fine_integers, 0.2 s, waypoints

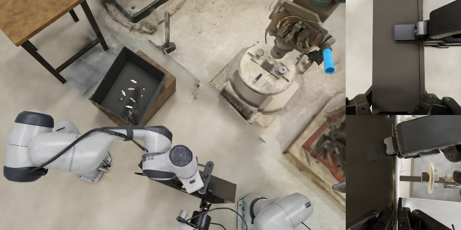R 21 -160 363, 98 -6 -18, 18 -1 98, 5. L 34 -72 331, -11 -20 -97, -99 6 10, 77. Camera -18 -6 1343, 28 9 -95, 30 -95 0
2123,-16014,36302,13722,12956,10697,488,3434,-7222,33052,20195,-21150,1026,7673

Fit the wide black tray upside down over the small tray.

2042,-15807,36320,13741,12967,10758,446,3404,-6721,32757,20257,-21185,944,3591
